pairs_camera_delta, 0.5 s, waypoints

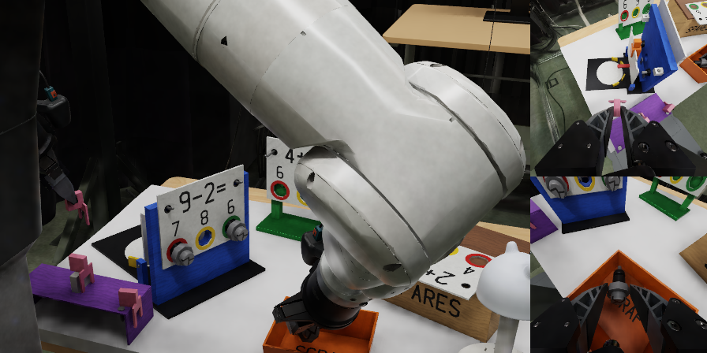R 61 209 905, -25 53 81, 90 -18 40, 34. L -295 30 980, 37 68 64, 63 33 -71, 9. Camera 611, 0 -91 -42

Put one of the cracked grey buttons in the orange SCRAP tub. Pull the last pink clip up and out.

R: position x=+0 y=+0 z=+0 grip=-34 | L: position x=-39 y=+48 z=+10 rotation rx=-0.7 ry=-22.2 rz=-10.1 grip=-9
